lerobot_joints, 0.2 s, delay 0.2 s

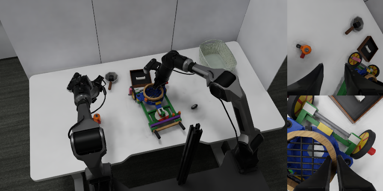R joints 35 124 -104 2 61 -12, 401 -24 106, 16 17 -97, 70 -71 -1, 8. L joints 5 78 -60 -15 50 -37, 334 269 210, 44 -18 -88, 61 -66 44, 31. Camera -433 230 1231, 57 -12 -81, -21 -98 0
{"right_j1.pos": 34.9, "right_j2.pos": 124.3, "right_j3.pos": -104.2, "right_j4.pos": 1.8, "right_j5.pos": 61.2, "right_j6.pos": -11.5, "right_grip.pos": 8, "left_j1.pos": 4.9, "left_j2.pos": 77.8, "left_j3.pos": -59.9, "left_j4.pos": -14.6, "left_j5.pos": 49.6, "left_j6.pos": -36.6, "left_grip.pos": 31}

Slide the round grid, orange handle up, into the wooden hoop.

{"right_j1.pos": 35.1, "right_j2.pos": 124.8, "right_j3.pos": -104.0, "right_j4.pos": 1.3, "right_j5.pos": 60.5, "right_j6.pos": -11.1, "right_grip.pos": 0, "left_j1.pos": 4.9, "left_j2.pos": 77.8, "left_j3.pos": -59.9, "left_j4.pos": -14.6, "left_j5.pos": 49.6, "left_j6.pos": -36.6, "left_grip.pos": 32}
